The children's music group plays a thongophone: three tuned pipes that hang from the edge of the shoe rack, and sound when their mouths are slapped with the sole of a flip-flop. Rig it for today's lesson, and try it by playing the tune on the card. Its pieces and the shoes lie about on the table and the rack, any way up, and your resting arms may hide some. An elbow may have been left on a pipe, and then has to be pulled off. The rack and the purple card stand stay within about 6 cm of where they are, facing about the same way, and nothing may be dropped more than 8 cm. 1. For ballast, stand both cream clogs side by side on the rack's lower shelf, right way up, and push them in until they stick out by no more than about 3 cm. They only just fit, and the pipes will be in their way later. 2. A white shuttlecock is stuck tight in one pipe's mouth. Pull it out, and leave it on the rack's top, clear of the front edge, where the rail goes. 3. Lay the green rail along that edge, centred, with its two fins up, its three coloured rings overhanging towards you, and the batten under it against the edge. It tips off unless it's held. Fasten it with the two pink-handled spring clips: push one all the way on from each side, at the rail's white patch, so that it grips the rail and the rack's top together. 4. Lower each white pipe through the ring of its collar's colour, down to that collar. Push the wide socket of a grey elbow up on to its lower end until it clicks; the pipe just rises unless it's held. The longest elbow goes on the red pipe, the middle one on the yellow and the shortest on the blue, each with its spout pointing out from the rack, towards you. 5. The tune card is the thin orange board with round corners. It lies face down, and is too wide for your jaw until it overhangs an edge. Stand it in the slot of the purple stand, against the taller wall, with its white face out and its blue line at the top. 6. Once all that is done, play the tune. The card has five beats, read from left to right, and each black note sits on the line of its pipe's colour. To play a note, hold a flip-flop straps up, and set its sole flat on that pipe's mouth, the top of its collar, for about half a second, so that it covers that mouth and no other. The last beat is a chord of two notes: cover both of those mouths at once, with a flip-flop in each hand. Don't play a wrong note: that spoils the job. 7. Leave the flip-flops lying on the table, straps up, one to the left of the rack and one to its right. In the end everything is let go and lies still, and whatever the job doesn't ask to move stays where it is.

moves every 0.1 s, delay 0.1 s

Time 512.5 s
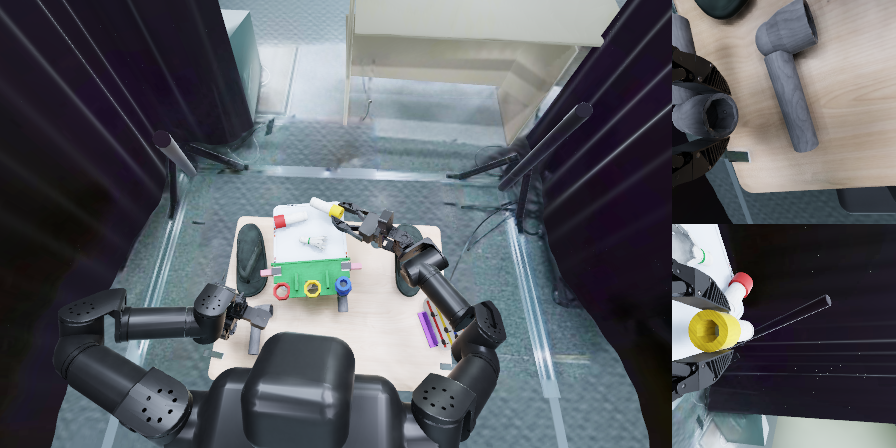C563 R496745385414509550550499586044e582716279 L410791301480596482473477406047e360691280

R493478483502493487490 L522495502509488488490
R492478481502492487490 L522494502509487488490
R492479481501492486490 L523493501508488488490
R493482481501492486490 L523493502509488488490
R493483481502491486490 L523493502509487488490
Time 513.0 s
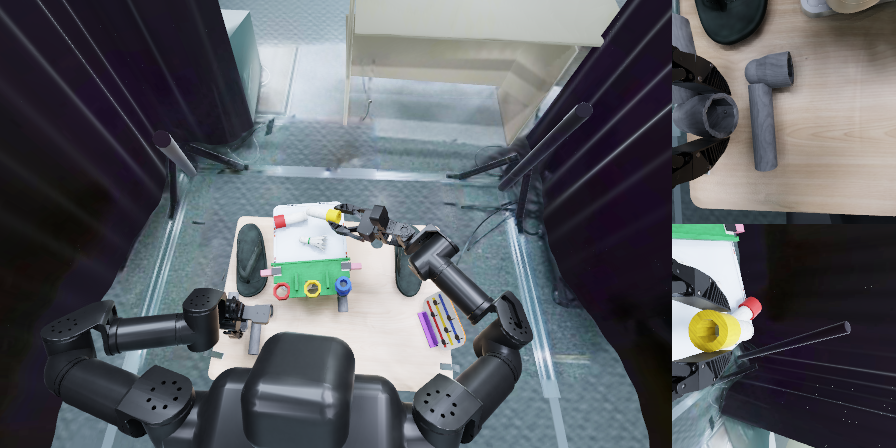C563 R493736376413529540537487592044e590705279 L421789303503600497492497400047e357692272

R493488480502492486490 L522493502509487488490
R493488481502492486490 L522493503509488488490
R493491480501492487490 L523494502508488488490
R494493481501492486490 L523494503509487487490
R494495481502492486490 L522494503509487487490
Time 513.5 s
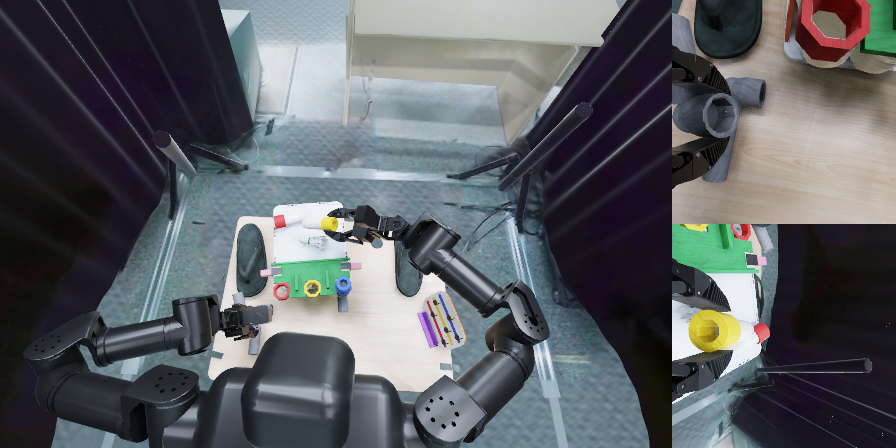C563 R490731366418549528519478596044e593695282 L433785305523596517517514402047e354692265

R493494481502492486490e497489508 L521494501508488488490
R493496481501492486490e496489509 L522495501508488488490
R492494481501492487490 L522496502508488488490
R493494482502492487490 L522500503508487488490
R493495481502492486490 L521503505508487488490
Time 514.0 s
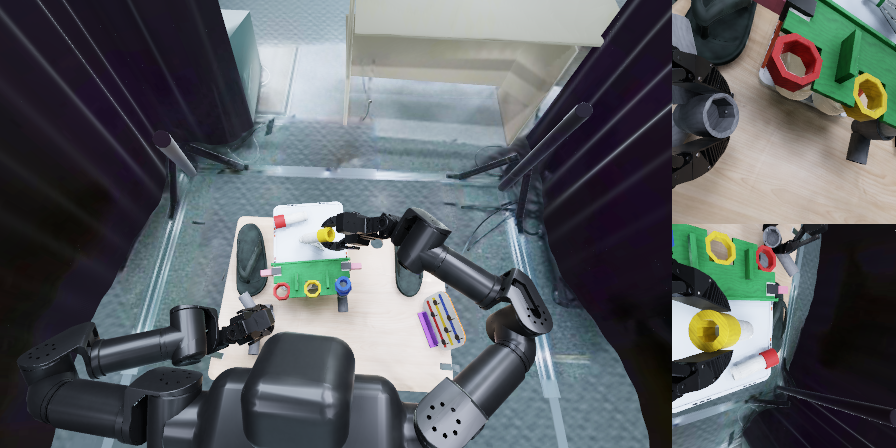C563 R488730356429568518500474597044e592688287 L444781309536584541542525413047e353692260

R493496481502492486490 L522506507507488488490
R493495481502492486490 L522508510507488488490
R494497481501492486490 L522508511508487488490
R493496481501492486490 L522509510508487488490
R494498482501492486490 L522509510507487487490
